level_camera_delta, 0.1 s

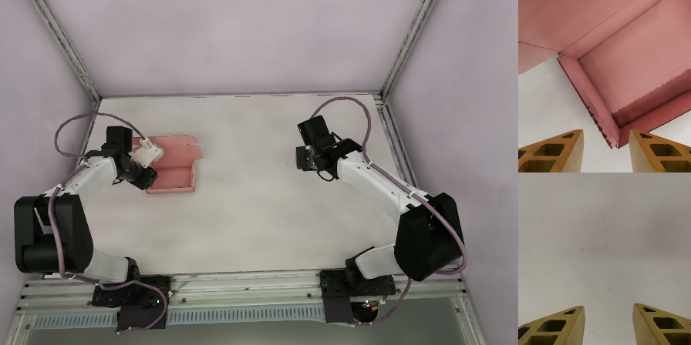R 154 746 516, -3 82 57, 100 0 5, 30. L -344 812 492, 4 91 40, 86 17 -48, 27. Camera 900, 1 85 53, 100 -1 0

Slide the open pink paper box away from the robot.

R500500500500500500501 L515505489490528504501
